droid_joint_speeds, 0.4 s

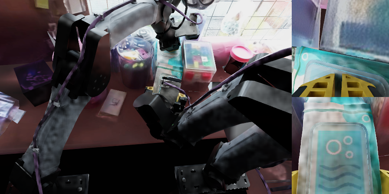R joints 50 88 14 32 59 41, 273 -125 52, 90 -26 -34, -29 -96 -5, 84. L joints -40 140 133 -50 11 50, 442 -176 114, 29 -49 -83, -95 -4 -31, 4. Camera -74 2 555, 55 -10 -83, -9 -99 6

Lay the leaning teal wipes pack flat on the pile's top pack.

[0.06, -0.24, 0.10, -0.43, 0.03, 0.09, 0.24, 0.00, 0.00, 0.00, 0.00, 0.00, 0.00, 0.96]
